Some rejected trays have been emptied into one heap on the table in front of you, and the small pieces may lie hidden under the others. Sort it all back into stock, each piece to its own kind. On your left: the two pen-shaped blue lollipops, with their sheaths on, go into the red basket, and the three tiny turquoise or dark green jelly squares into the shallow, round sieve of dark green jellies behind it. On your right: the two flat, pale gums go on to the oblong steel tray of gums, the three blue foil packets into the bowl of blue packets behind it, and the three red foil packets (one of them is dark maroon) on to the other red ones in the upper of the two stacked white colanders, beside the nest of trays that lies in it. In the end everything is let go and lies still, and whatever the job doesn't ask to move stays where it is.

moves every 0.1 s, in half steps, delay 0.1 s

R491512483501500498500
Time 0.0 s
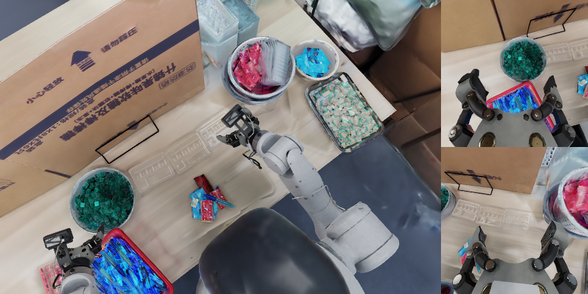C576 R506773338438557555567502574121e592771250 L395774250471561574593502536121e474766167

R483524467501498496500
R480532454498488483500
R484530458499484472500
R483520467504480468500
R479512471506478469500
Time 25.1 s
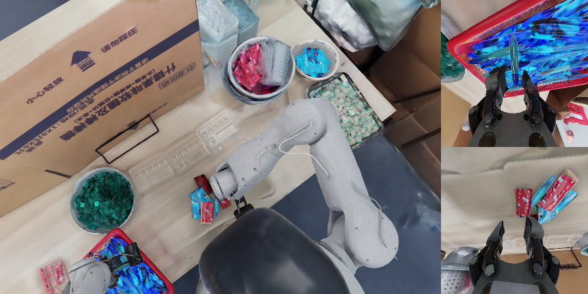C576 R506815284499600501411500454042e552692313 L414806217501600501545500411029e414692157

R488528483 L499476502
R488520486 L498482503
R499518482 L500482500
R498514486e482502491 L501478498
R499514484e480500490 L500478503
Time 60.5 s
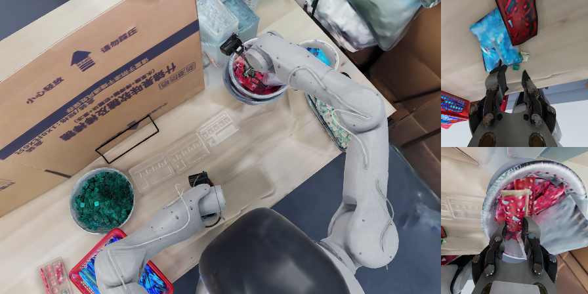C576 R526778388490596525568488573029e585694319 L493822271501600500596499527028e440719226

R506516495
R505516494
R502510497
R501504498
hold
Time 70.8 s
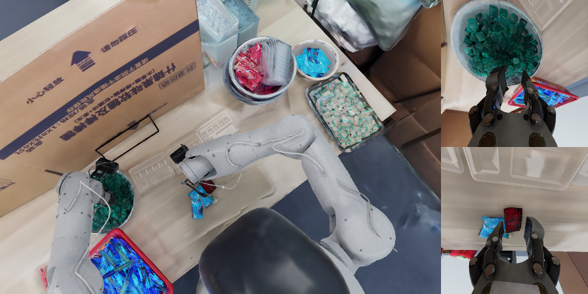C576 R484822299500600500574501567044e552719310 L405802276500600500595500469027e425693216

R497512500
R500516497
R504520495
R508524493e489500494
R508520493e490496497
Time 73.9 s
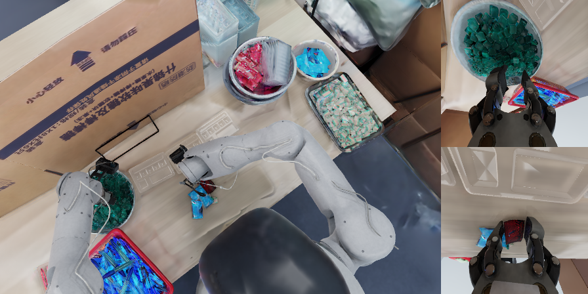C576 R482829301499600500574501567036e547719307 L405802276500600500595500469027e425693216

R507506498500500500486
R504500505500502500492
R503500502500502500493
R503500500500502500493
R502486501
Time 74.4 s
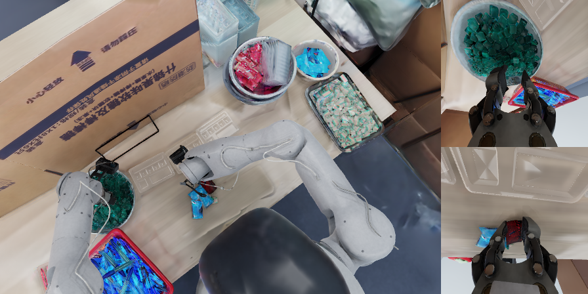C576 R483829301499600500574501567029e547718308 L405802276500600500595500469027e425693216

R503472500
R498446503500500500471
R492428507e505444516
R490448510
R495478514
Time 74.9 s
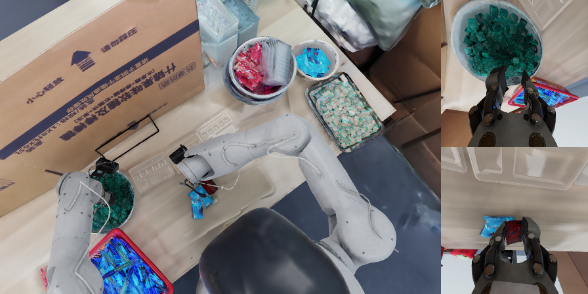C576 R483819299499600499574501567029e548713310 L405802276500600500595500469027e425693216

R500494507
R498494506
R498494506
R499496504
hold
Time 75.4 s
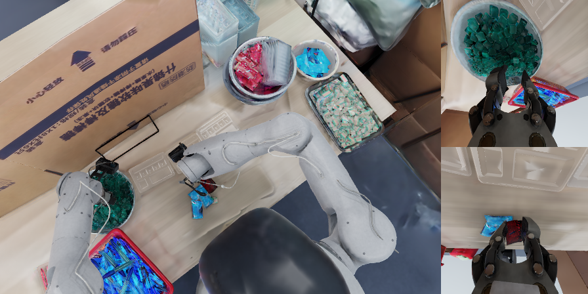C576 R483819300499600500574500567029e549711311 L405802276500600500595500469027e425693216

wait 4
R508484516
R517470533
R522460547
R525458549
R527456551500498500490
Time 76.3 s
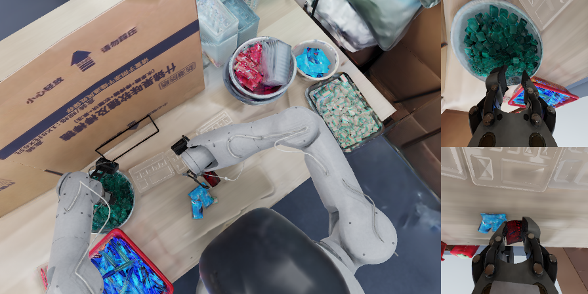C576 R487812307500600500575501567029e554705313 L405802276500600500595500469027e425693216

R528456552
R528456552502498501490
R527456551e527454508
R527456551e525456504
R528456552503498500490
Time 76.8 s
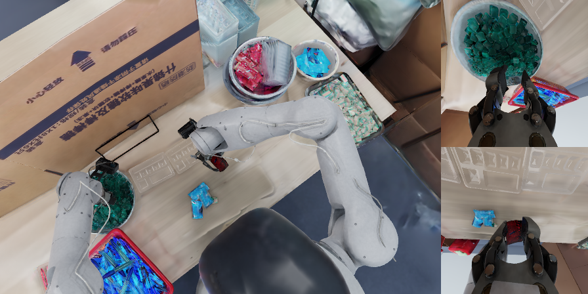C576 R494801319499600499573501568029e561695316 L405802276500600500595500469027e425693216

R528456552 L523502500
R528456549 L544502501
R527456551504498501490 L563504503501506498500
R527458551508498503490 L569502505501512498500
R527456551508498503490 L570502504500516500500
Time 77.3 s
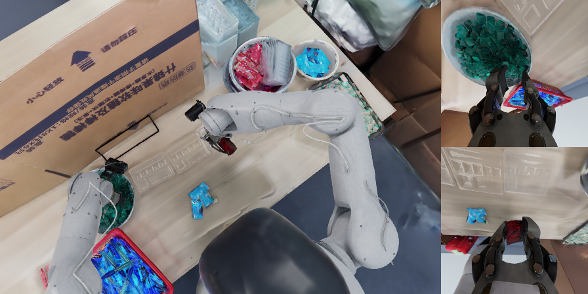C576 R501790332498600503572500569029e569687317 L416802276501600500594500467027e425691216

R528456549509498502490 L571502506500516500500
R528456549509498502490e540486500 L571504506500516500500e504502505
R529458548508498503490e542490502 L571504506500516500500e504504505
R523458548506500505490 L573508503500514497500
R525456549508498503490 L570508501498516499500
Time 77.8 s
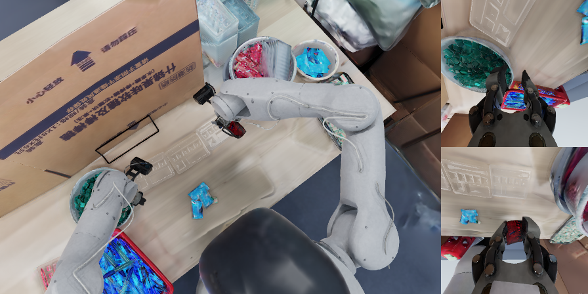C576 R508779344496599509571496570029e578682317 L433803277500600500589500455027e427689218

R526460555509498502490 L572508502500516500500
R526462558509500502490 L572506505500516500500
R524468561509500502490 L572506505500516500500
R522472563510500503490 L571506506500516500500e512512514
R521476564509500502490e519508502 L570508504501516498500e512516514
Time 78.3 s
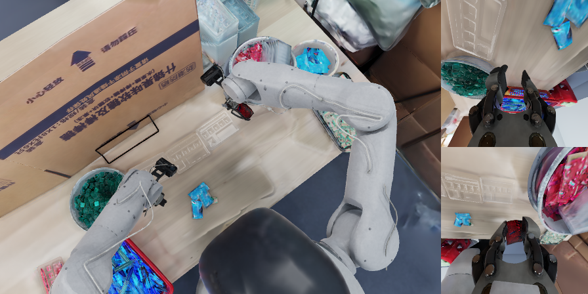C576 R513770358494598517570492571029e583679316 L450805278500600500583500444027e431689223

R517478566508498503490e513514503 L574510502500514497500
R512490563506498505490 L573512500498516499500
R516502561506500502490 L573512503500516500500
R514506564507500500490 L572514502500516500500
R513508565506498499490 L573512500500516500500e523524520
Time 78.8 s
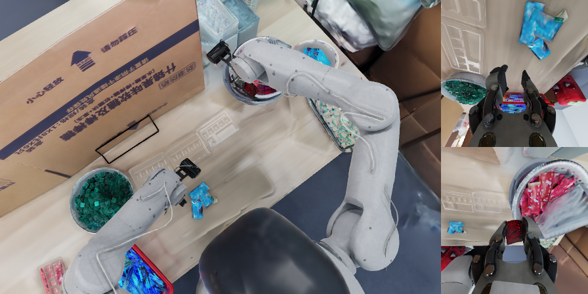C576 R517764376489596525569489571029e584681316 L467807279501600500575500434027e436693228

R511510564506498499490 L570514501500516500500e523528520
R513512565506500499490 L573518500500514497500
R511518561506498499490 L570522501498514499500
R509522560506498499490 L564522502500516500500
R506522535 L542516502500510500500
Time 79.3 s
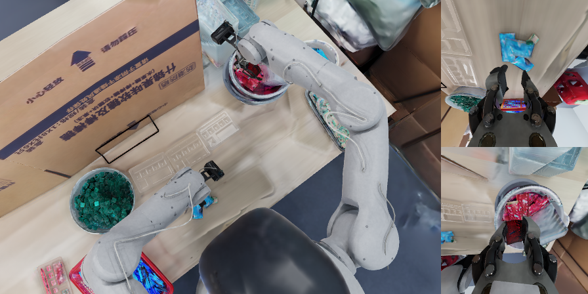C576 R519764394488594531568485572029e579685317 L484811279501600500566500425027e443698233

R504534521e485532506 L532518502500508500500
R501542516e484538505 L530520503500508500500
R504544511 L533522500500508500500
R502540504 L523520500
R500538500 L517520498500504500500
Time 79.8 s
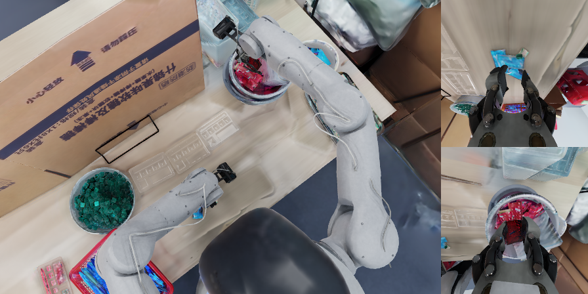C576 R520769399488594532569484571029e574691318 L491815280501600500562500421027e448701236

R501536496 L513518500e504522501
R501532496 L511514499e503522500
R501524496 L511510499
R500524493 L507510500
R500526493 L507512500
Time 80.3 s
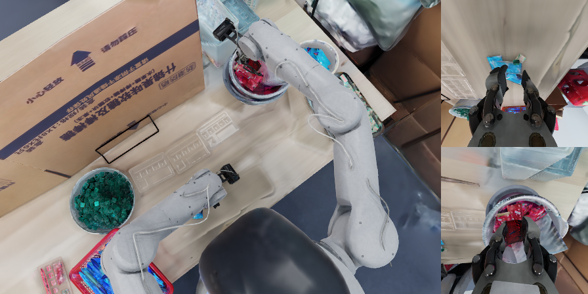C576 R520773400488594532568484571029e573694318 L493818280501600500561500421027e449705237

R500530493 L508514499
R500526493 L506512499
R500520493 L504506501
R500516493 L503504500
R500514493
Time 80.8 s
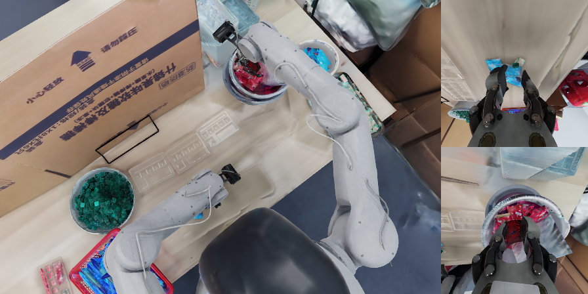C576 R520775400488594532568484571029e573695318 L493820280501600500561500421027e450706237

R500514493
R500514493
R499510494
R500506497
hold
hold
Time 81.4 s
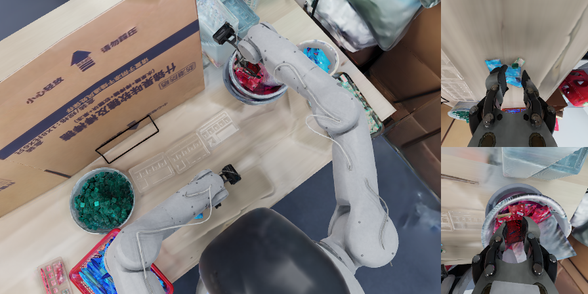C576 R520777399488594531568485572029e572695318 L494820280501600500561500420027e451707237

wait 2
L503504502500508500500
L505508504500514500500
L506510502500516500500
L506510502500516500500
L504510501498510499500
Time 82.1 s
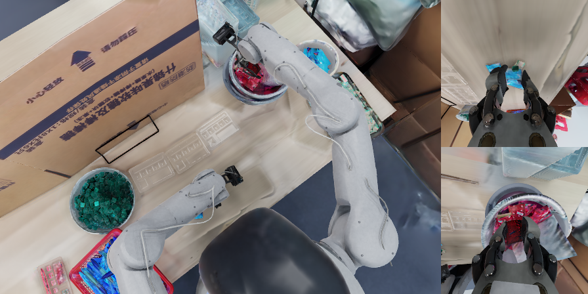C576 R520777399488594531568485572029e572695318 L495822281501600501551500414027e452708238

L501512498e498520496
L498512499e495522494
L501512498
L499512502
L500510500
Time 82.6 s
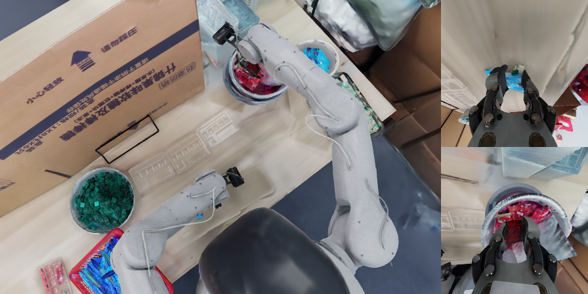C576 R520777399488594531568485572029e572695318 L495825281501600500550500414027e453711237

L501510498
L501510498
L500506497
L500500500
hold
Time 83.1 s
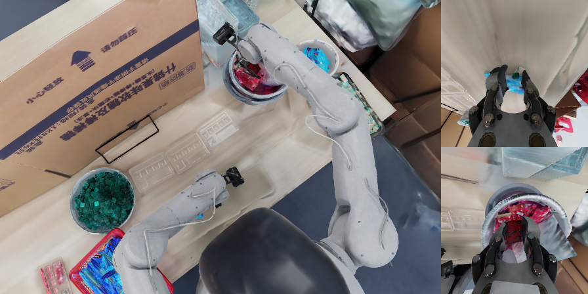C576 R520777399488594531568485572029e572695318 L495826281501600500550500413027e454712237

hold
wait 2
R500500500502500501516 L501504498
R500500500502500501516 L501506498
R502498501501500498513 L500504497500500500481
R502496504 L500504497500500500481
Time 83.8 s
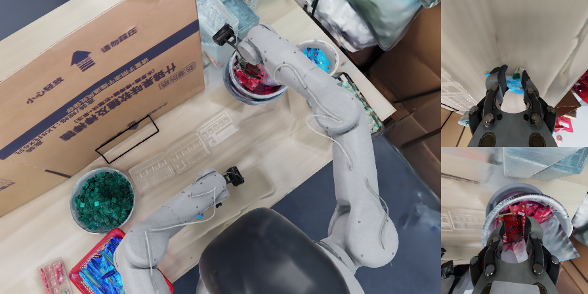C576 R520777399488594531568485572043e573695318 L495826282501600500550500413020e454712238

R499496502 L500504497500500500489
L500502497500500500493
L500502497500500500493
L500502497500500500494
R500486503 L500488497
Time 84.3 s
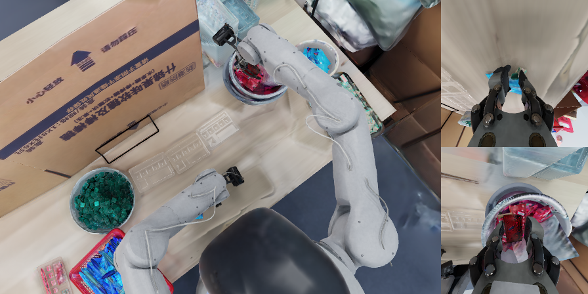C576 R520777399489594531568484572043e573694318 L495827282501600501550500413016e453712237

R499474502 L500474497
R499446502 L498450503500500500485
R499428502 L497432508e469470491
R499448504 L498454509e476484492
R499478504 L501482508
